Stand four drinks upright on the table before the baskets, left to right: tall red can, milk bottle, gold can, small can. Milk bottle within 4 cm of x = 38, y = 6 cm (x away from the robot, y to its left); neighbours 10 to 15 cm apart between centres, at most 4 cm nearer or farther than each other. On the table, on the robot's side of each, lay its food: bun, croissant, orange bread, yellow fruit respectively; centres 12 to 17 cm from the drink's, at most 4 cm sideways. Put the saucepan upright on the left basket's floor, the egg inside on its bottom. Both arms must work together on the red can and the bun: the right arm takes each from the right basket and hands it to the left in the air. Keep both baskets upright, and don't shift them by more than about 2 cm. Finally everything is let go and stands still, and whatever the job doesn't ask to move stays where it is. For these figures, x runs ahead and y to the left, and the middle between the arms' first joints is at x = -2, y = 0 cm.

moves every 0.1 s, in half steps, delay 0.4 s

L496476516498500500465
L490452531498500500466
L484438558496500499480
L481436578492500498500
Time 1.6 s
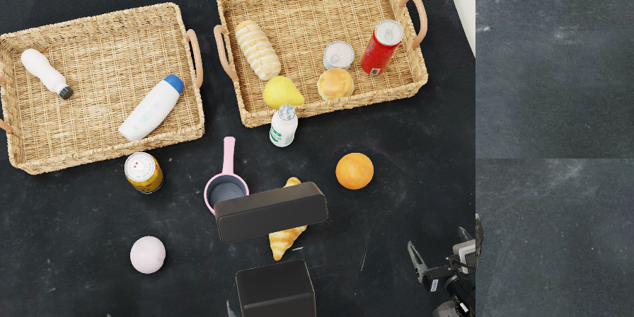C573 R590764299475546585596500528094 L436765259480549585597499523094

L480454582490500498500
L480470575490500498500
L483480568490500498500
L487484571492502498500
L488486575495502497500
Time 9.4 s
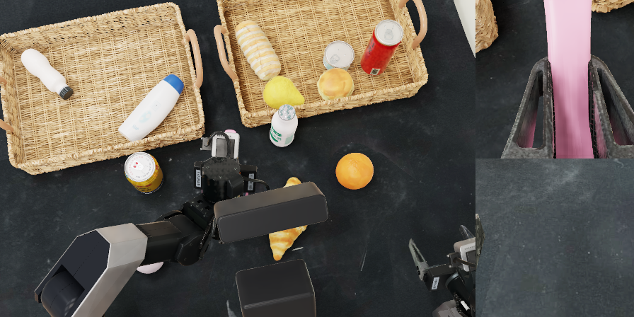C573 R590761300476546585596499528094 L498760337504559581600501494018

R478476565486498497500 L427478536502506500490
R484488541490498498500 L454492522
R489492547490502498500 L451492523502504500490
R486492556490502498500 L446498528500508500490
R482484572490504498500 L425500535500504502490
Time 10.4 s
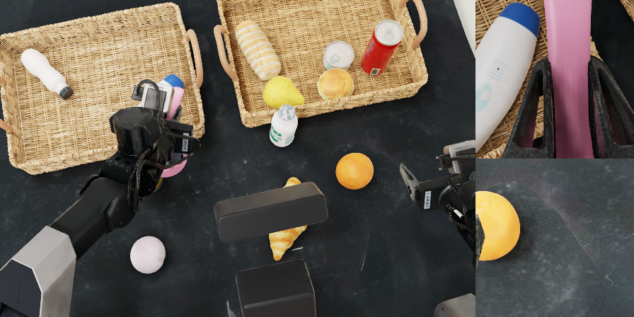C573 R582741330478558578596501527094 L471743351515558580598500482018

R460508536492500500500 L455508526500504502490
R452508538492504498500 L448510528498510500490
R435504548494502501500 L427508538500506502490
R451512531494498501500 L452508527
R451514525 L455512526498504501490
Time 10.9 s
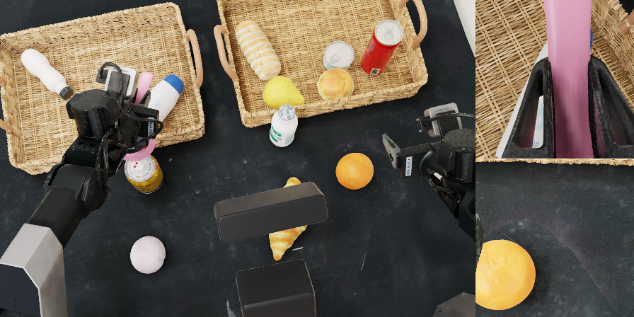C573 R575740340481563576597502523094 L459742357521557580597499475018

R442510525496502499500 L447514530498508500490
R427504529 L427514538500506502490
R444512517 L454516528
R444514511497500497500 L459532525498504501490
R434510511 L456546526498508500490
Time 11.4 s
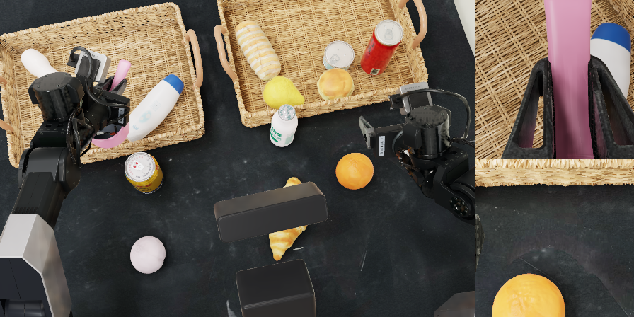C573 R564740349483563575598503520094 L445741364525557579595500470018

R417506513 L437560530498506501490
R443514507 L462548520496504499490
R444516501499498498500 L481560512496504499490
R436512499 L490570508498508500490
R424508498500500500500 L484580506498508500490
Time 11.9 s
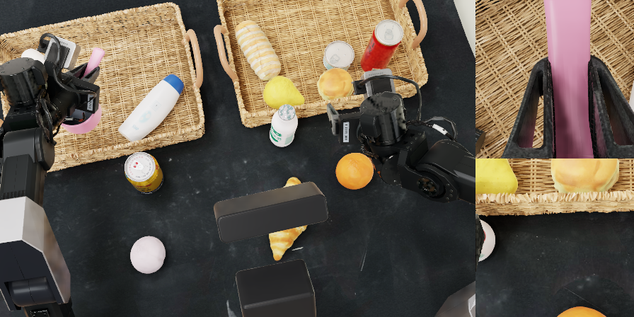C573 R549740353484564575598503518094 L433746370529556578593501464018

R443514498 L487568503496506499490
R451516496 L494558501
R458514496501498496500 L498548500
R460510496 L498544500
R466512496 L499540498498502500490
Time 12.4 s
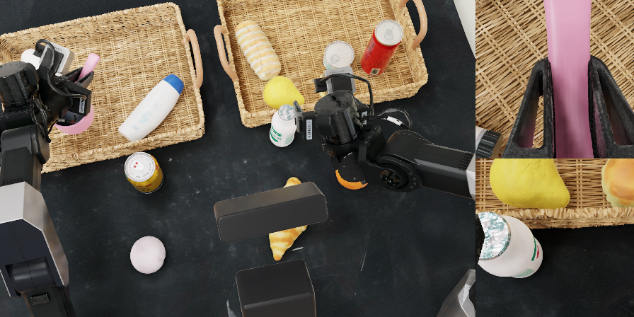C573 R536742353485564575598502518094 L430760372533557575592500460018

R472510497 L499534498
R476506496 L496528499
R480506497 L496524499
R482504498 L496524499498502500490
R482504498 L496524499
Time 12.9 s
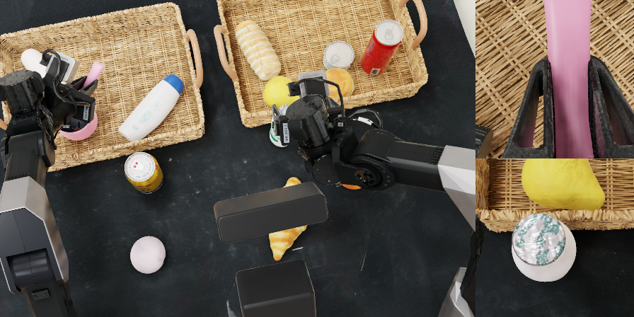C573 R529744353486564576598500518094 L430768372533557575591500460018

R483504496 L496526499
R486506497 L496520499
R492504498 L497514497
R496502499 L498508500
L498506500
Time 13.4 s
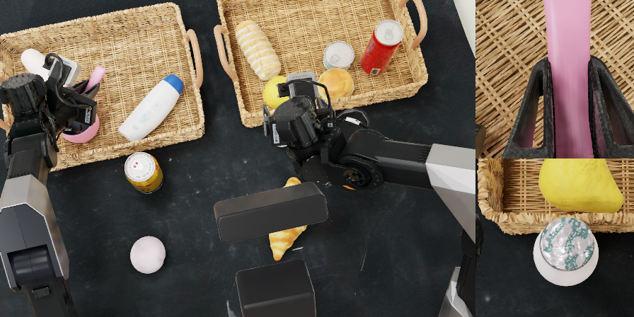C573 R525744353485564576598501518094 L430771372534557575591499459018

L498506500
L498506500
L496506499
L498506500
L498506500
L499504498
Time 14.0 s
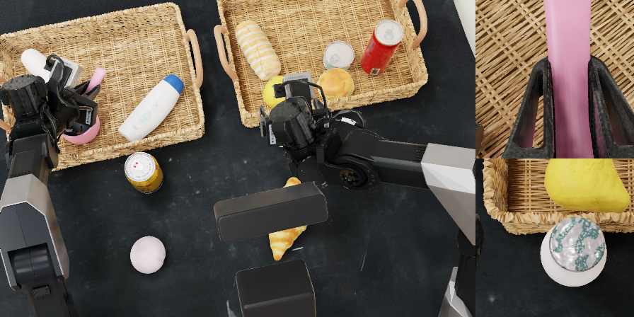C573 R524745353485564576598501518094 L430772372534557575591499459018

L499506498
L499506498
L499504498
hold
hold
hold
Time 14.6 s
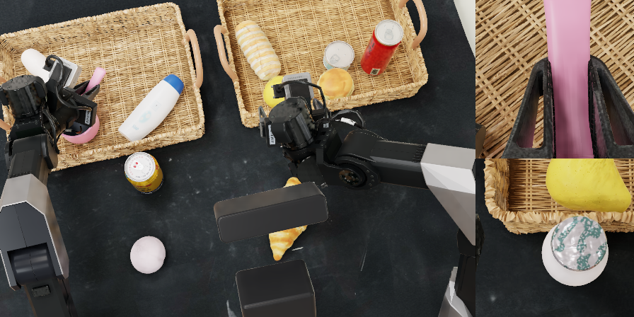C573 R524745353485564576598501518094 L430772373534557575591500459018

R501524504500500498490 L500502498500502502534
R502546509500500498490 L499502498500502502534
R504572509499500496494 L499498498500500500527
R506584508 L500490498502500500507
R505560503 L500488498
R506554501 L492470482
R503554503 L484454465
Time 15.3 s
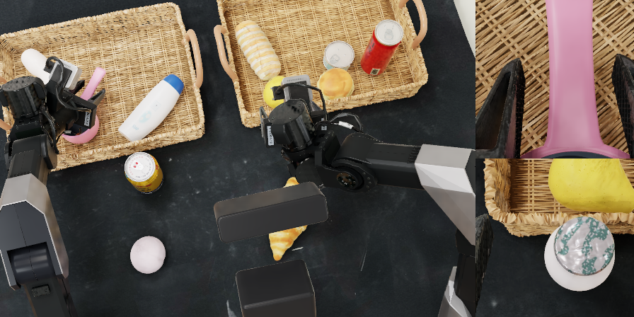C573 R523751354485563576598502518085 L429774372534558574591500458051

R508552502 L481440450
R506548499 L483434442506498501500
R504530501 L490444456
R505516503500502498460 L494444455503498503500
R503506503500500500460 L494446447
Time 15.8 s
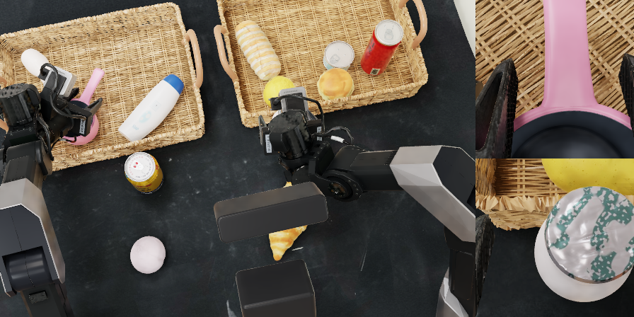C573 R523764354486563576598501518084 L426772365534559573591498459051

R503502503500500500460 L495452452503498503500
R505502503500500500460 L496450450503496503540
R505502503500500500460 L498450442501496502540
R503502503500500498460 L496454450503498503528
R503502503500502498460 L500452449504498501509
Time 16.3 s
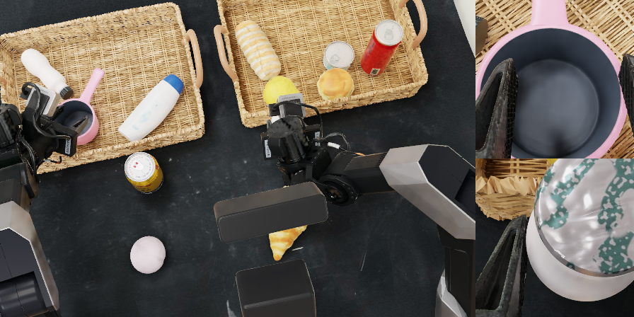C573 R523767354486564576598501518049 L423764352532560573592498461051

L498452440501498502500
L500458449
R502488500 L502454451505498503500
R502474500 L501458447503496503500
R502468500 L501460447
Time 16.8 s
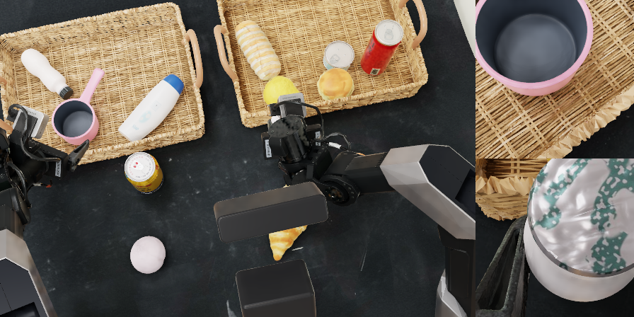C573 R523767354485564576598501518049 L421757339529562573594497465093

R496474499 L505466470
R494464501 L504472476501500502500
R494456501502500507490 L504476476
R492450500502500509490 L502476476
R493454502504500509490 L503478480504500501500
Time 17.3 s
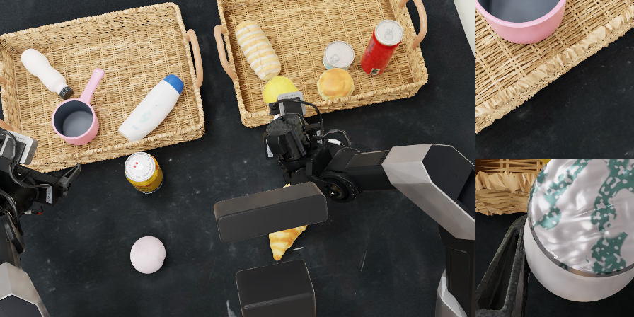C573 R525767354488566574598496518049 L421751328526562574595499468093

R491458502504500507490 L502482484
R494464501502500507490 L503482486
R492464498502500507490 L503482486
R492464498504500507490 L503482486503500503500
R492464500504500507490 L503482486
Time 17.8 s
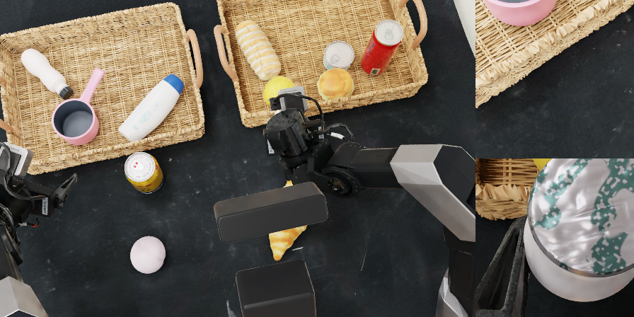C573 R525762354488566574598497518049 L420749323526563573595498468093

R494470501502500507490 L504486491
R494476501502500507490 L505488497
R494478499502500507490 L504490501
R494480499502500507490 L504490501
R494480499502500507490 L504490501
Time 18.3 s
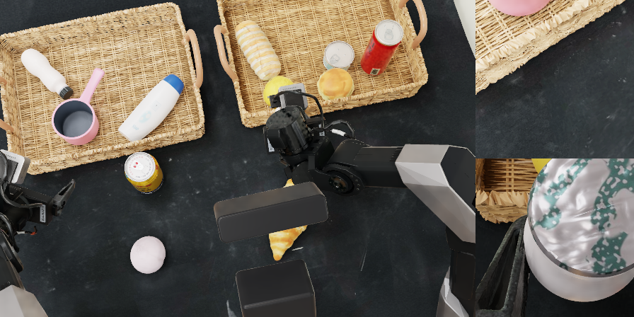C573 R525759354488566574598496519049 L420747319525563573595498470093

R494480499502500507490 L504490501
R494484501502500507490 L504492501
R496490501 L502494500
R498494500
hold
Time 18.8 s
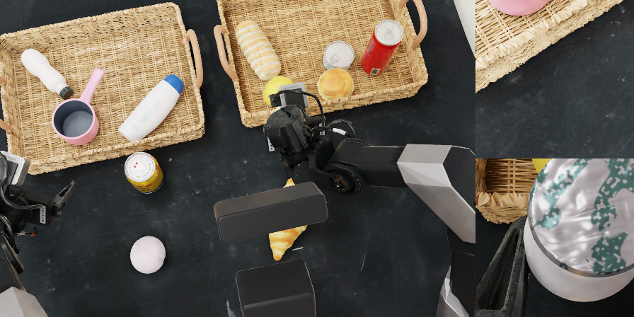C573 R524758354487565575598498519049 L421746319525563574595499469093

hold
hold
hold
hold
hold
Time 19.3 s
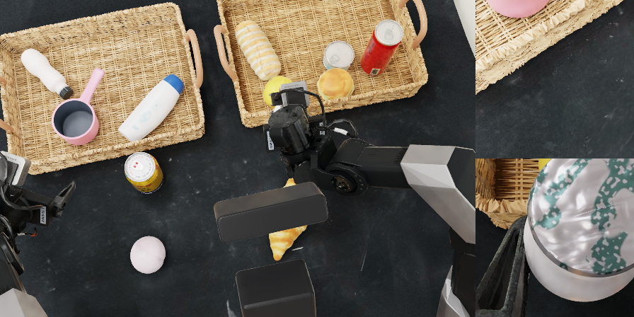C573 R524756354486565575598499519049 L421746319525563574595499469093

R480502491 L522512487496498501500
R459502482500496500490 L542522471493496502500
R442506476499492498490 L557526460493496502500
R443512474499494496490 L560524457493496502500
R450512477499496498490 L552520463
R448514475499494498490 L550520463496498501500
R445512474500494498490 L553524461493496502500
R445512474500494498490 L553524461
R439516471499492496490 L553522461496498501500
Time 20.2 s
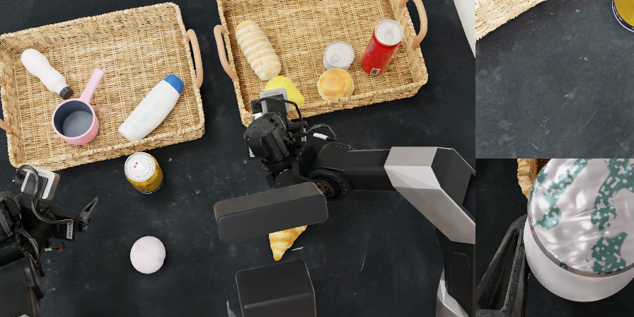C573 R513756349483564575598500522048 L432752311521568570596499472093

R435520470499492496490 L555526460493496502500
R445518474499494498490 L547520468
R449526473499494498490 L543520469496500501500
R450528476499494496490 L538522470494496501500
R450526476500494498490 L542520471
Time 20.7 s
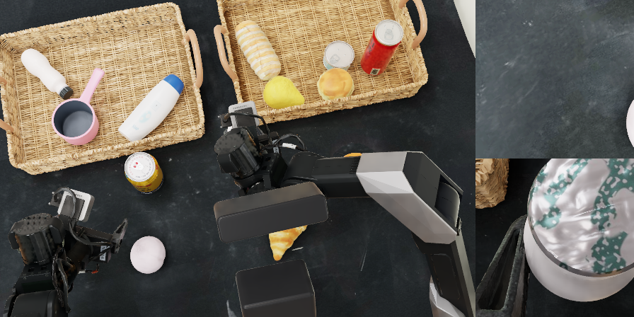C573 R500756344480564574597500526048 L445758303516572567597500476093

R469522484 L523512483498500501500
R482526489 L520512486
R487526493 L520512486498498501500
R487526493 L521514482
R491526494 L517512488496500501500
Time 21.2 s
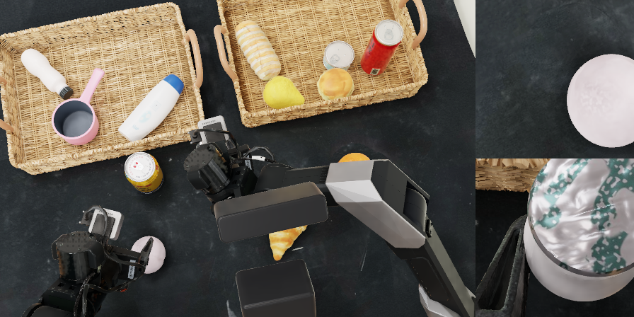C573 R489761338477564573595501530048 L454762296516575565597500477093

R493524494 L515512489
R493520494 L513512491
R495520497 L511512490496498501500
R495520497 L513510491
R495518497 L512510493
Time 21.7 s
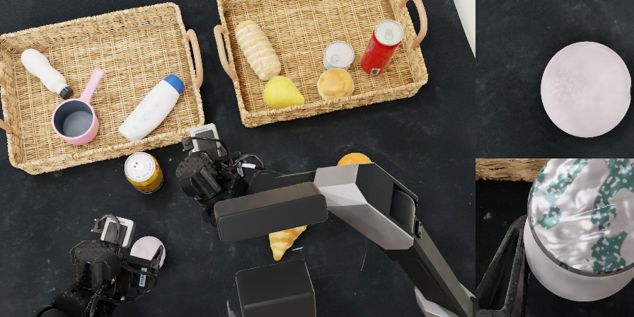C573 R486765337477564573596501530048 L458764293515575564597500478093

R499514498 L507508496
R500510500 L500506498
R500506500 L500504500
R502506500
R502506500 L500504500
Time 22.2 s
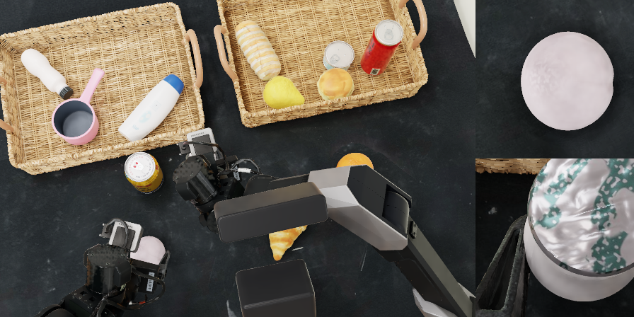C573 R485767337477564573595501530048 L460765292514576563598500478093

R502506500
R502506500
R502506500
R500504500
R500504498
hold
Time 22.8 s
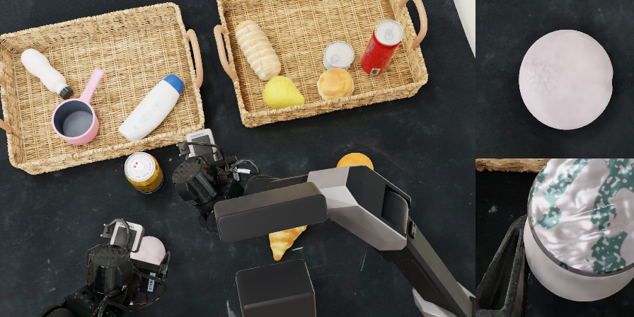C573 R485767337477564573595501530048 L460766292514577563598500478093

R502502500499498498536 L502524500
R502502499499498498536 L501548502
R501498496500498498530 L501566496
R501498494500498500510 L501568494
R508482477 L501558494
R514466460 L501548494495502503500
R527458447496498499500 L501528496496502501460
R541460448492496498500 L501514496498502500460
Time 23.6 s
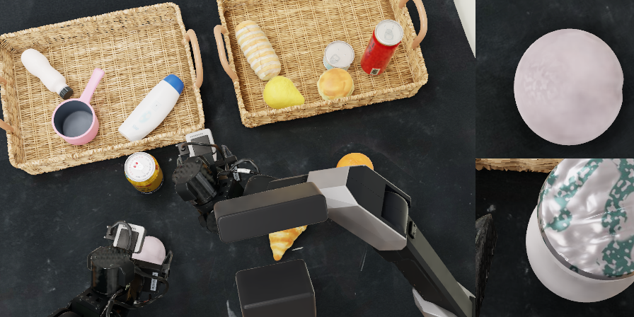C573 R485767337477564573595500530083 L460775293514575565598500480093

R535470467494496499500 L500502500500502500460
R544476474492498500500 L502500500500502500460
R558484467488498499500 L502500500500502500460
R550488471490494498500 L502500500500502500460
R552486474490494498511 L502500500500502500460
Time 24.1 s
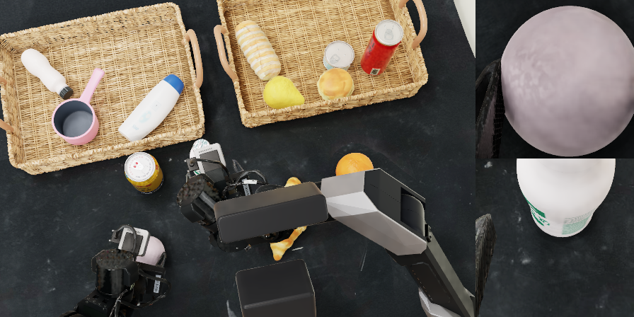C573 R492761326477567571595499532083 L460781292513576563598500479054

R564492473488496497511
R553492476490496498506
R554492480490498498500 L500486500
R557496479488496497500 L500472500
R557498479490496498500 L500464502
